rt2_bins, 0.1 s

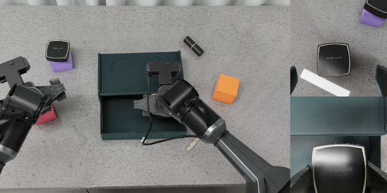R 334 -75 100, 37 3 -93, 4 -100 -2, 67. L 339 250 147, 48 23 -85, 42 -91 -1, 99. Camera -1 6 854, 43 -4 -90, -4 -100 3

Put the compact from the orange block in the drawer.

0 129 128 118 127 134 128 118 128 128 128 128 128 128 0
